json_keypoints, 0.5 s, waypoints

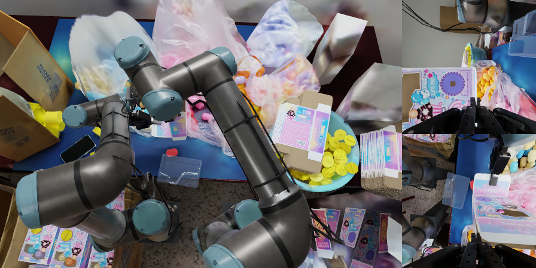R 293 77 409, 0 -25 -97, 100 8 -2, 2. L 349 165 221, -1 -98 -17, 0 17 -98, 2. Camera -103 0 1209, 38 0 -93, 0 -100 0
{"right": {"points": [293.0, 107.1, 524.9, 282.6, 76.5, 408.9, 304.2, 78.2, 408.5]}, "left": {"points": [350.0, 283.4, 242.1, 349.3, 167.2, 210.4, 349.4, 163.4, 231.9]}}

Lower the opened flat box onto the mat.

{"right": {"points": [293.1, 106.8, 524.9, 268.6, 75.1, 409.1, 318.4, 78.6, 408.4]}, "left": {"points": [349.8, 283.9, 240.7, 349.4, 167.3, 210.7, 349.5, 163.8, 231.5]}}
